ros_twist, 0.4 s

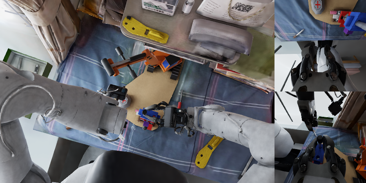R 300 -2 250, -15 98 -11, 99 15 2, 18. L 236 101 221, 0 -1 -100, 0 -100 1, 28. Camera 218 8 1192, 16 4 -99, 27 -96 0

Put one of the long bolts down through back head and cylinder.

right_twist: {linear: {x: 0.001, y: 0.000, z: -0.033}, angular: {x: 0.00, y: 0.00, z: 0.00}}
right_gripper: {position: 0.000}
left_twist: {linear: {x: 0.000, y: 0.000, z: 0.000}, angular: {x: 0.00, y: 0.00, z: 0.00}}
left_gripper: {position: 0.028}
